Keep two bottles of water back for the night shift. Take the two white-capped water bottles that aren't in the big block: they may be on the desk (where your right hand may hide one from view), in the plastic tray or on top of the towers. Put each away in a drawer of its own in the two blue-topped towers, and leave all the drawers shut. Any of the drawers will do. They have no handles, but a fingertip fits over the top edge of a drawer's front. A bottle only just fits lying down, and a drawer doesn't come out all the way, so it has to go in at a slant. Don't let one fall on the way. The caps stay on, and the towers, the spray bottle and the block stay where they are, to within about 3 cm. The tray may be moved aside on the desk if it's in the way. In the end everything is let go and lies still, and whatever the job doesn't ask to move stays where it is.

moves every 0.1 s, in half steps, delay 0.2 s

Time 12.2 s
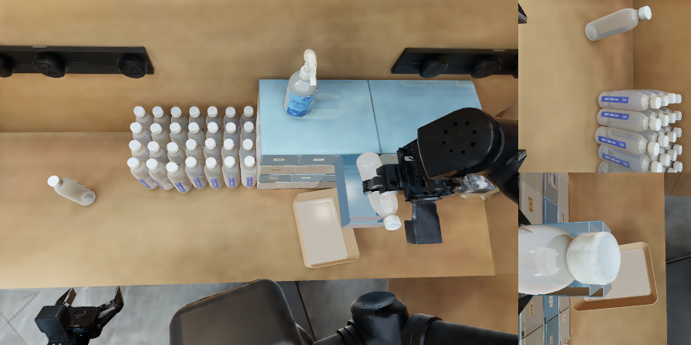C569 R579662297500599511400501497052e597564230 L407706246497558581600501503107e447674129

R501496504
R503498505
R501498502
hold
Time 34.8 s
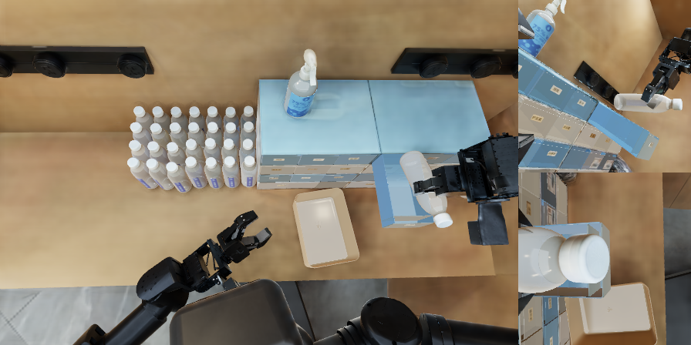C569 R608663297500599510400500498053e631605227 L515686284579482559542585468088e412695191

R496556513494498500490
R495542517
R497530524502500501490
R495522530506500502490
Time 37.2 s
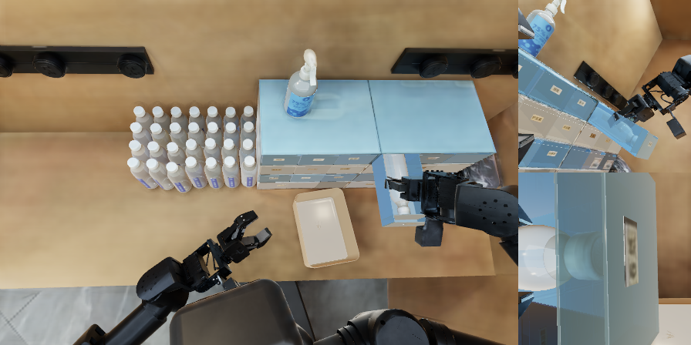C569 R608690313498588548400499498061e634622215 L515686284579482559542585468088e412695191

hold
R499476496
R500450494
R505420476498502499500
R506402458
R510434422492502498500
R512474389487502496500
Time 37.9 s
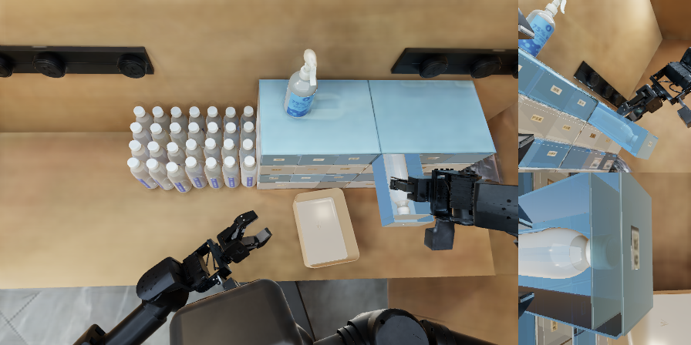C569 R606678308497589546400498497061e633620212 L515686284579482559542585468088e412695191

R510504372482502497500
R510514372480502498500
R504540399477502500500
R502564428477502500500
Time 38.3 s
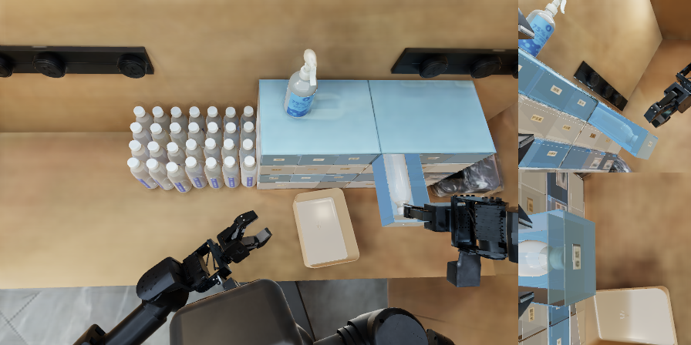C569 R608674285499593536400500497061e628616198 L515686284579482559542585468088e412695191

R499564460481500501500
R500552485485500500500e505484518
R498528499494500500500e504482516
R497510495
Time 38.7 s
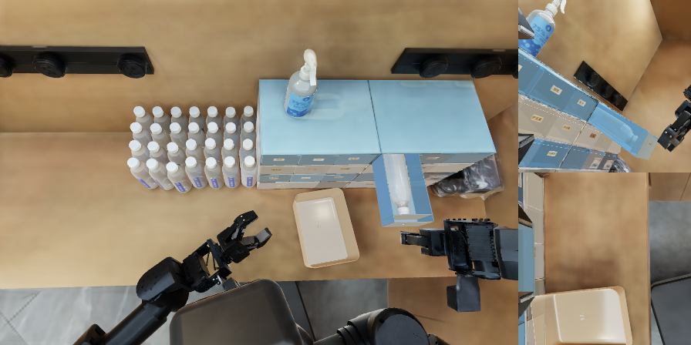C569 R609684273499597523400500498061e626616192 L515686284579482559542585468088e412695191

hold
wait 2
R501502519
R500502542
R499500568
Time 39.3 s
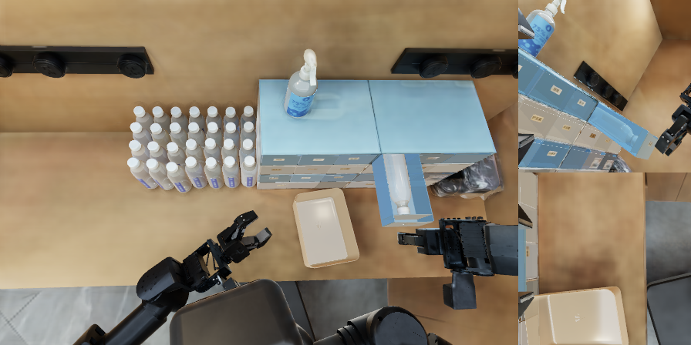C569 R608687273499598521400500498061e627614195 L515686284579482559542585468088e412695191

R499500583
R497500603
R496502615
R496502620
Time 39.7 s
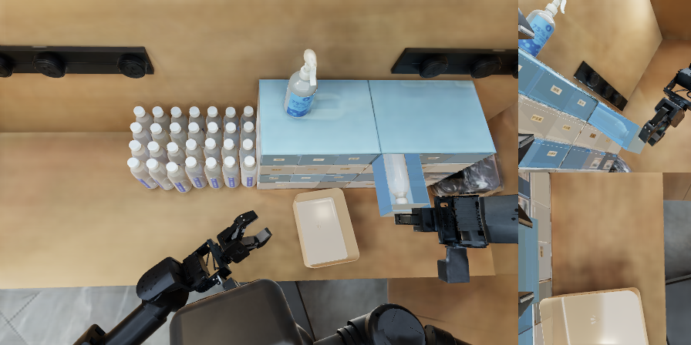C569 R608687288499598521400500498061e631612209 L515686284579482559542585468088e412695191

R495502617
R495502596
R492502577
R495502555
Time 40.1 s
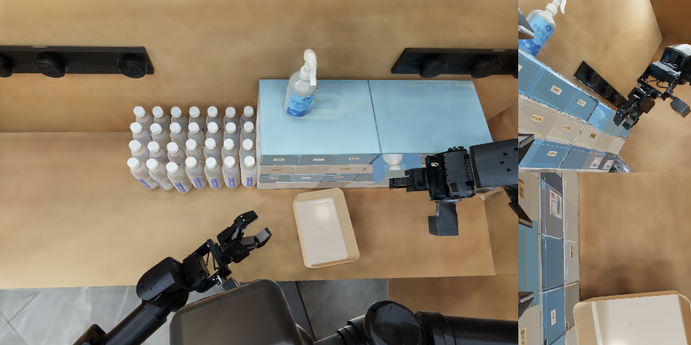C569 R608686311500598521400500498061e633616232 L515686284579482559542585468088e412695191

R494502542
R496500534
R497500532
R496500520
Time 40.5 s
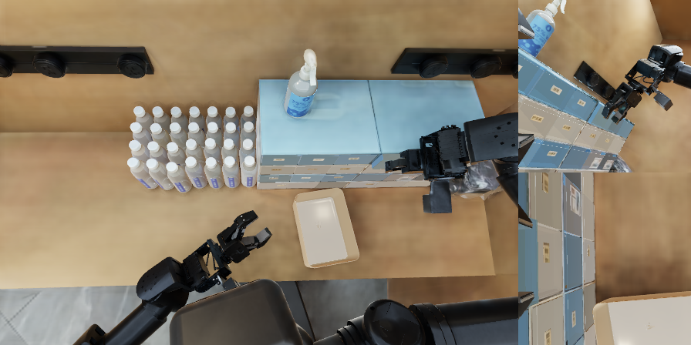C569 R608687321500598521400500498061e632620243 L515686284579482559542585468088e412695191

R498500508
R499496481500500500529
R501492461500500500529
R504486437498500499519
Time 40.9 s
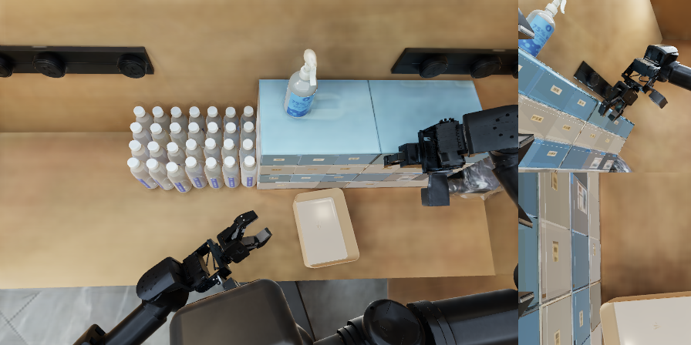C569 R607687324499598521400500498065e631621245 L515686284579482559542585468088e412695191

R503482426500502500505
R504484437
R504488451
R500494477
